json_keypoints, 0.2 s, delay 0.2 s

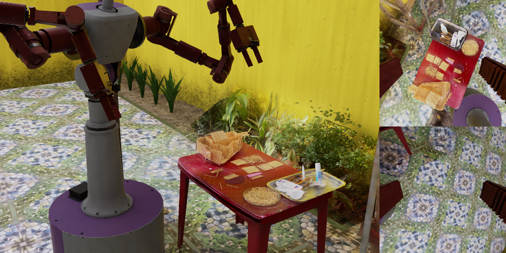R 509 -404 477, 48 1 -88, 56 -77 29, 92. L 563 413 513, 48 0 -88, 3 -100 2, 92. Base. Camera 1394 -1254 881, -54 77 -34, 82 58 0
{"right": {"points": [452.1, -405.2, 582.1, 477.9, -360.3, 460.3, 540.7, -447.0, 493.0]}, "left": {"points": [504.6, 413.0, 618.4, 564.3, 357.1, 514.3, 561.1, 469.1, 512.6]}, "base": [0.0, 0.0, 0.000]}

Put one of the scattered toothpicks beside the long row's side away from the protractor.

{"right": {"points": [452.3, -405.3, 582.2, 478.0, -360.3, 460.3, 540.8, -447.1, 493.0]}, "left": {"points": [504.9, 412.7, 618.5, 564.5, 356.8, 514.2, 561.3, 468.8, 512.6]}, "base": [7.2, -4.4, -0.013]}
